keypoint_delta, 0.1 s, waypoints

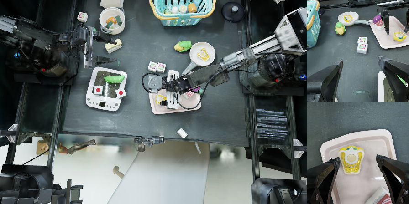R 40 750 180, -45 90 -1, 5 4 100, 60. L -151 650 336, 95 32 1, 0 6 -100, 60. Camera 794, 0 98 20, 100 0 0

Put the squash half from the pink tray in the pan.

R473489489547520506553516506
